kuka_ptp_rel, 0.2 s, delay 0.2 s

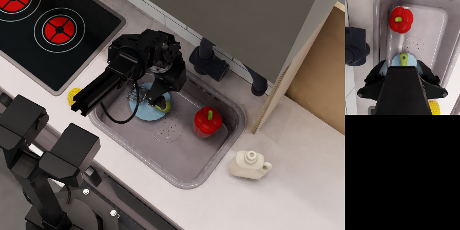R joints 8 7 27 -8 52 96, 292 25 45, 2 -7 -100, -99 -12 -2, 55. Camera 25 -187 847, 27 21 -94, 60 -80 0

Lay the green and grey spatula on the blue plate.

END
